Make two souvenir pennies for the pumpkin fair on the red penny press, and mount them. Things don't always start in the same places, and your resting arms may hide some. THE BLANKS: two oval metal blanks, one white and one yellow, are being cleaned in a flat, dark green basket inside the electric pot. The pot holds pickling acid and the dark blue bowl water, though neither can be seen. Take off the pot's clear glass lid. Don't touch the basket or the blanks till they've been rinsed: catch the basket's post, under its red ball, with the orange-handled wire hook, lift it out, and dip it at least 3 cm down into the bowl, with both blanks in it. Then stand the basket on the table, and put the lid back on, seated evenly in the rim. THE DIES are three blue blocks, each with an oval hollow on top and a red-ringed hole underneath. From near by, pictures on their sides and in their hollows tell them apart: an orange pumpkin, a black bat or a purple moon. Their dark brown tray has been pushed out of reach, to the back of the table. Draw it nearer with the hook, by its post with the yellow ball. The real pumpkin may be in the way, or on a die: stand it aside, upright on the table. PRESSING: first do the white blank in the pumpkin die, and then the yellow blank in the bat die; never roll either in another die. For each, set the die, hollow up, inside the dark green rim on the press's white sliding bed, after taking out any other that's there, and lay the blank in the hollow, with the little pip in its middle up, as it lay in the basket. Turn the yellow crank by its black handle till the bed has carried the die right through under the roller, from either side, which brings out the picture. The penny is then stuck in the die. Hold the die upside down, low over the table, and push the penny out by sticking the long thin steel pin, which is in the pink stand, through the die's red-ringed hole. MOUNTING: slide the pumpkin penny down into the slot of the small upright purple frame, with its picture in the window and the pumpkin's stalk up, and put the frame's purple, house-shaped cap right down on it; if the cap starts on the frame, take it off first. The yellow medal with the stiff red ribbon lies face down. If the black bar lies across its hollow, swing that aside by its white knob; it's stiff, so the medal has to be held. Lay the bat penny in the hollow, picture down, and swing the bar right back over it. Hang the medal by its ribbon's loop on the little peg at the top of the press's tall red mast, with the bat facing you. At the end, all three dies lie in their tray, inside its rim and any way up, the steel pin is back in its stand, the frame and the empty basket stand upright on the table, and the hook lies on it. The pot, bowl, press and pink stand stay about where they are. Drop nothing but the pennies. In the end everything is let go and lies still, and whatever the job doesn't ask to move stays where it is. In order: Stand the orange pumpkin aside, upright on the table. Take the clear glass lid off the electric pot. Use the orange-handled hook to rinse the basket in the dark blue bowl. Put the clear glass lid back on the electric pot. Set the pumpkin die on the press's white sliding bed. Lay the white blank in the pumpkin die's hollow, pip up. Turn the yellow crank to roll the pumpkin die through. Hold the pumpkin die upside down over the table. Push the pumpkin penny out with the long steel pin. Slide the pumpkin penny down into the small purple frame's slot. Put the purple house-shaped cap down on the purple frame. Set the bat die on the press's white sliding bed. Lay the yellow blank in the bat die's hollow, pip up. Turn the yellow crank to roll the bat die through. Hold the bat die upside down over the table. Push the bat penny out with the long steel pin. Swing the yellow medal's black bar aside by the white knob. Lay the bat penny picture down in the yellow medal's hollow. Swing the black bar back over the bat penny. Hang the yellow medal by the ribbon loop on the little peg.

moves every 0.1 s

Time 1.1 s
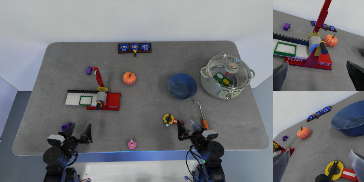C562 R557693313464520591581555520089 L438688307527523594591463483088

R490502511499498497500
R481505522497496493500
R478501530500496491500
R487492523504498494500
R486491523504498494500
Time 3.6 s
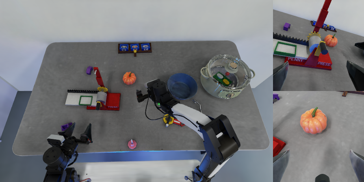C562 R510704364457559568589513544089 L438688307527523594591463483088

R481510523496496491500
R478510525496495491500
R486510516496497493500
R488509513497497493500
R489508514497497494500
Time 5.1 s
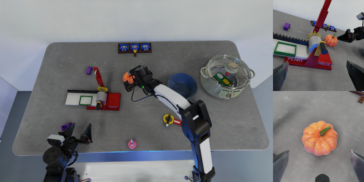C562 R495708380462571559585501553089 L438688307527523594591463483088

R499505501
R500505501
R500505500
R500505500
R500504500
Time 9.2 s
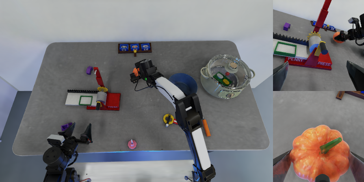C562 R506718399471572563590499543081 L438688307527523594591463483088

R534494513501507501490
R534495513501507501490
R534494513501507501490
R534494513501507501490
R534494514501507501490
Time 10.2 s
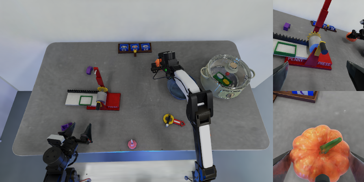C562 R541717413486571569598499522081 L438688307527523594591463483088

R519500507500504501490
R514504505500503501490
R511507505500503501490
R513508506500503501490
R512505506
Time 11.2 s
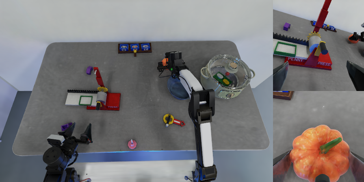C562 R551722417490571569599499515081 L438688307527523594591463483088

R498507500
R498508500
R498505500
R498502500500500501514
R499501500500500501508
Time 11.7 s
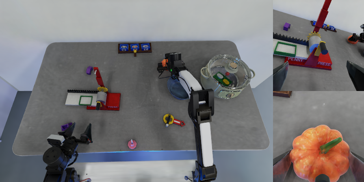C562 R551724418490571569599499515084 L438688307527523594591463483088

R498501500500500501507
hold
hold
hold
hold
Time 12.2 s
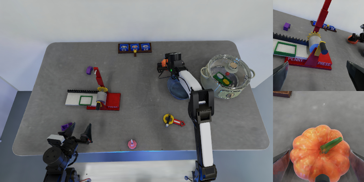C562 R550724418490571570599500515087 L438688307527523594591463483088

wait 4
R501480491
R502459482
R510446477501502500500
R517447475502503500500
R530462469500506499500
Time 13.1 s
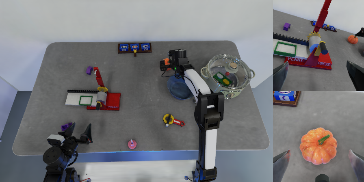C562 R553707408490571570599500514087 L438688307527523594591463483088

R537468467500507499500
R542467468501508499483
R541466468502509499483
R537471472502508499489
R531475477501507500500
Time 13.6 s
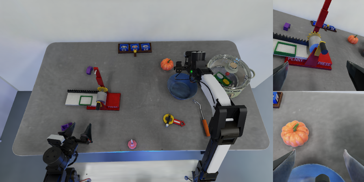C562 R571693395499570572600500502071 L438688307527523594591463483088

R530479479500507500500
R530480479501507499500
R532480480501507499500
R532480481501507499500
R533481481501507499500
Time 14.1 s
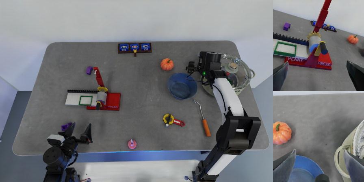C562 R586685387506569572600500491071 L438688307527523594591463483088

R534481481501508499500
R533482482501508499500
R534484484501508499500
R536486485501508499500
R535487487501508499500
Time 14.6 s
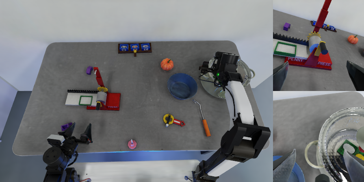C562 R602679380516568572598500478071 L438688307527523594591463483088

R536489491502508499500
R537491495502508499500
R535493498502507499500
R522495499502504500500
R518496500502504500500
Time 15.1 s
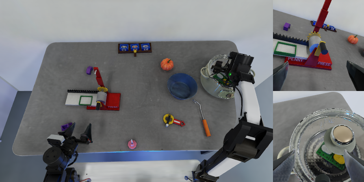C562 R617678379524567571595500468071 L438688307527523594591463483088

R518496502502503499500
R520497502501504499500
R518496501501503499500
R514495500501503499500
R510496500
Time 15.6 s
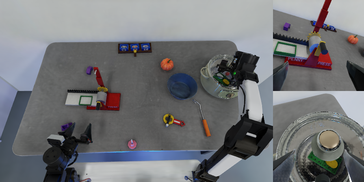C562 R624678380528566570593500463071 L438688307527523594591463483088

R509496500501502499500
R510496500
R510496500501502499500
R510496500
R507495500
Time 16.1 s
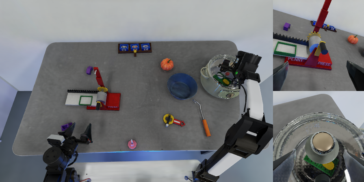C562 R627679380529566569592500461071 L438688307527523594591463483088

R504495500
R502495500
R501496500
R501495500
R501495500
R501496499
R501498499
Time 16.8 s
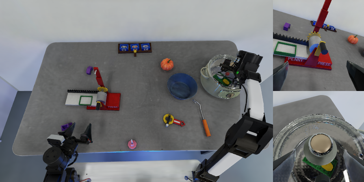C562 R628678380530565570592500461071 L438688307527523594591463483088

R500498499
hold
hold
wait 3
R503509504
R505517507500501501500
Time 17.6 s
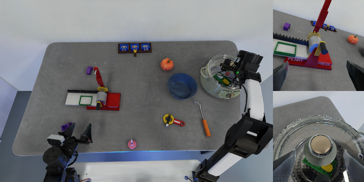C562 R628678381530565570592499461071 L438688307527523594591463483088

R505518507
R505515507
R504511509
R504511509
R503507506
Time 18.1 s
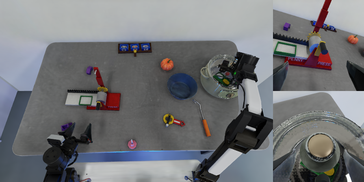C562 R630685384530566569592499461071 L438688307527523594591463483088

R502504506
R502505507
R503507507
R503508506
R503507507
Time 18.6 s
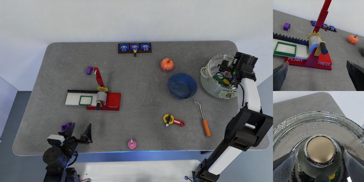C562 R630687386530565569592499461071 L438688307527523594591463483088

R502504505
R501502503501500500460
R500501502501500500460
R501502501500501500460
R500504500499500500460
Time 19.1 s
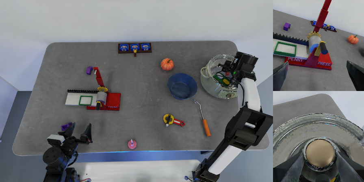C562 R631687387530565570592500461045 L438688307527523594591463483088

R500504500499500500460
R500503500499500500460
R500503500
R500503500
R500503500
R500503500
R500503500
R500502500
R500502500
R500502500
R500502500
R500502500
R500502500
R500502500
hold
R500492500
R500483500
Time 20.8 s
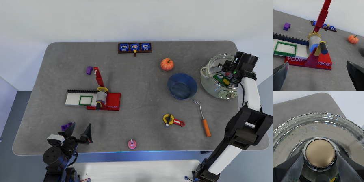C562 R631687387529566569592500461046 L438688307527523594591463483088

R500468497
R501453495502501499490
R504454483505503498490
R508458474508506497490
R508465478509505497490
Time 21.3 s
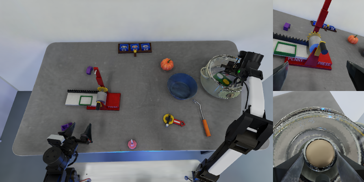C562 R631682378530572563591499458046 L438688307527523594591463483088

R510470477509506497490
R509472473509506497490
R509470474510506496490
R510468475511506495490
R510469473511507495490
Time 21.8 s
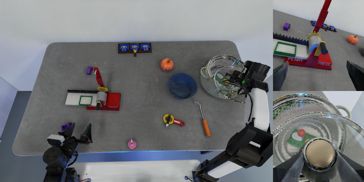C562 R633682362535572559587499450046 L438688307527523594591463483088

R510470474510507496490
R511470474510507496490
R510471472509507495490
R509473474509506495490
R510473473509506495490
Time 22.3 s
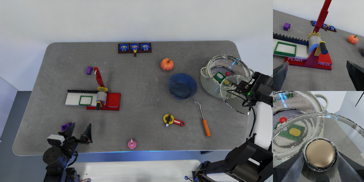C562 R637681346542572555581498441046 L438688307527523594591463483088

R510474471509506495490
R509473474509505495490
R508474473509505495490
R508476471508505495490
R507476474508505495490
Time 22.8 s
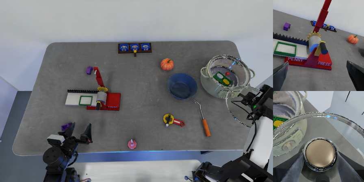C562 R640680329548572551574498433046 L438688307527523594591463483088

R508476473508505495490
R509476471508505495490
R508477473507504494490
R508482474507504494490
R508486472507505494490
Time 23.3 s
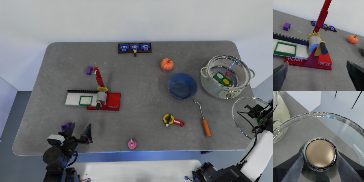C562 R643681312552572546567499426046 L438688307527523594591463483088

R505484485507502494490
R506493497507501493490
R505504505508499493490
R505513508507500493490
R506512512508500492490
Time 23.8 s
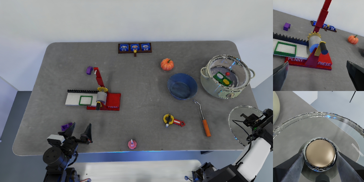C562 R642693307552573544565499424046 L438688307527523594591463483088

R509502514509500491490
R509502514509500491490
R510506514508500491490
R509503513508500492490
R509504514508500492490
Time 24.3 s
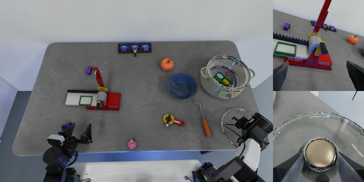C562 R641708309552573544566499425046 L438688307527523594591463483088

R511504516509500491490
R511503515508500492490
R511499513508501492490
R512494513508501492490
R511492513508501492490
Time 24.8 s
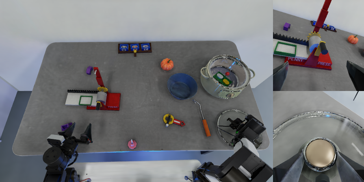C562 R641718312554571546566499424046 L438688307527523594591463483088

R509492510507500493490
R507493508506500495490
R506494506505500496490
R505496504504500496490
R504498503503500496490
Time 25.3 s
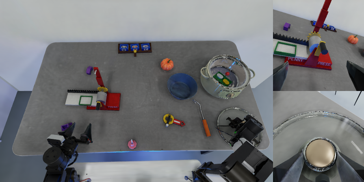C562 R643719314556567549566501425046 L438688307527523594591463483088

R503500501502500497490
R502501500
R500501498500501499520
R499501497499501500520
R498501497499501501518
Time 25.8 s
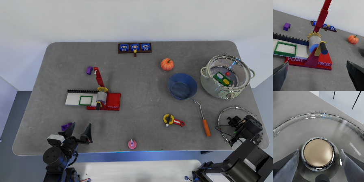C562 R644719315559564549565499424062 L438688307527523594591463483088

R497501499
R497501499
R497501499
R498501499
hold
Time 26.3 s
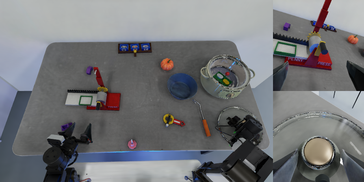C562 R644719314558565549565500424064 L438688307527523594591463483088

hold
hold
hold
R494479496
R488457492500499500500
R481460496503492498500
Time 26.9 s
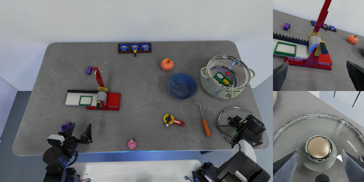C562 R640711312556566550566500425064 L438688307527523594591463483088

R473478500504485498500
R467493503504480498500
R468492506505479496500
R468494507506478495480
R468495507506477495480
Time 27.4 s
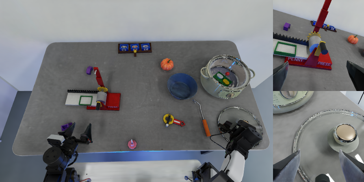C562 R623710311539563567585504448052 L438688307527523594591463483088

R469497507506477496487
R469499507506477495500
R469502506506477495500
R470504506507477495500
R473503507507479495500
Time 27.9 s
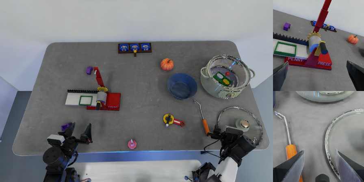C562 R607715311513558580598506480045 L438688307527523594591463483088

R478502506507482494500
R483499506506485494500
R492496506505490495500
R494495505505492495500
R494496505505492496500
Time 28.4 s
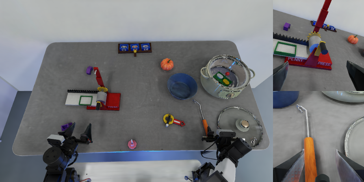C562 R600718312500554584600505498045 L438688307527523594591463483088

R493497504505492496500
R495496504504493496500
R496496504504494496500
R496496505504494496500
R496496505504494496500
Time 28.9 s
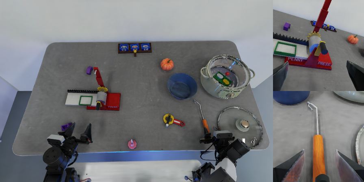C562 R596720311492553585600504506045 L438688307527523594591463483088

R497495505504495496500
R499494504504497496500
R501494504503498497500
R503493504503498497500
R503493504503498497500
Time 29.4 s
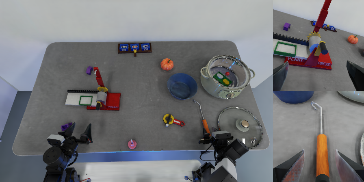C562 R595720311490552585599504509045 L438688307527523594591463483088

R503493504503499497500
R503493504503499497500
R503494504502499497500
R502496503
R501498501
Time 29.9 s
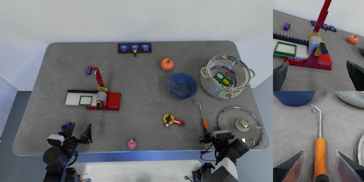C562 R595719312490551586599501510045 L438688307527523594591463483088

hold
hold
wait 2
R500507501
R501513503500501500500
R501514503
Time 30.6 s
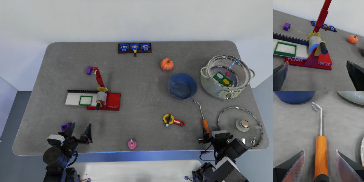C562 R595722313490551585599502511045 L438688307527523594591463483088

R503509503
R503507503
R502507503
R501507503
R501507503
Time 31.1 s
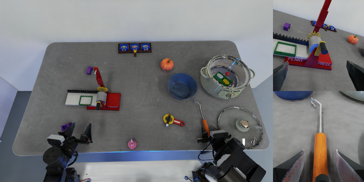C562 R595726314490551586599501511045 L438688307527523594591463483088

R501508503
R501506502
R501502501500502500460
R501501499500502500460
R500502498499502500469
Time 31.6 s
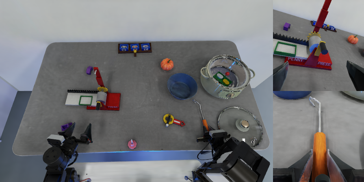C562 R595727315491550586599500510020 L438688307527523594591463483088

R500502499499501500481
R500502499499501501481
R500502499499501501481
R500502499
R500502499
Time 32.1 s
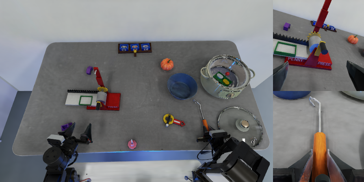C562 R595727315491550586600501510020 L438688307527523594591463483088

R500502499
R500502499
R499502499
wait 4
R503480494
R507458488
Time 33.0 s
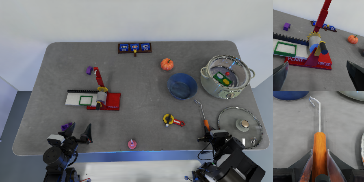C562 R597722314494551586600500507020 L438688307527523594591463483088

R497449495500499503490
R484454504499498508490
R478465516498501511490
R478472523497504512490
R480477524498505512490
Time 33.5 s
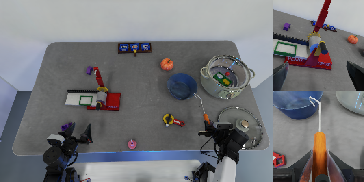C562 R589708318488556582599513505020 L438688307527523594591463483088

R482475526499506512490
R480474528499507512490
R481473528500506512490
R480475529500507512490
R478476530500506513490
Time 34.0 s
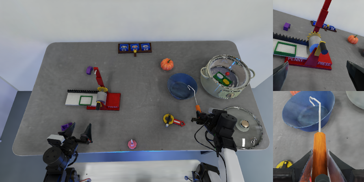C562 R578701328484561577595532495020 L438688307527523594591463483088

R479477529501506512490
R478478530501506512490
R476478532501506513490
R478479531502506512490
R477482531502506513490
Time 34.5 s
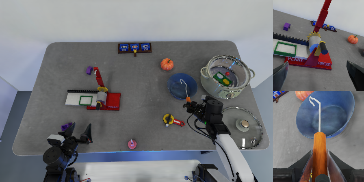C562 R566698338479565573586548483020 L438688307527523594591463483088

R474484533502506514490
R475484532502505513490
R475485532502506513490
R474487533502506513490
R474488533502505513490
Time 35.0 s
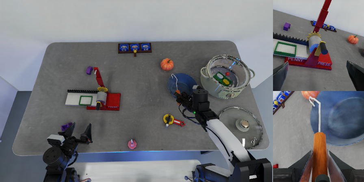C562 R554699349473566570574561472020 L438688307527523594591463483088

R473487533502505514490
R472487534502506515490
R473488533502505514490
R473489533501505514490
R471488534501506514490
